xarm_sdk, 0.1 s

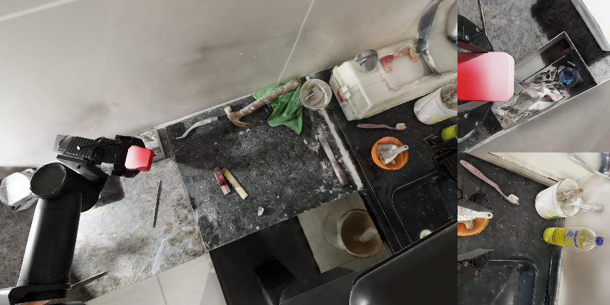R 161 -548 153, 10 -52 -85, -98 -18 0, 60. L 459 331 97, 4 -22 -97, 84 -52 16, 72. Camera 216 131 894, 20 -10 -97, -34 -94 2
right.set_servo_cartesian([161.5, -547.8, 153.3, -179.9, -31.9, -79.7])
right.set_gripper_position(494)
left.set_servo_cartesian([459.2, 330.9, 97.3, 170.9, 9.5, 57.0])
left.set_gripper_position(593)

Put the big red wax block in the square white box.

right.set_gripper_position(499)
left.set_servo_cartesian([477.5, 492.6, 89.3, 168.9, 0.4, 81.7])
left.set_gripper_position(255)
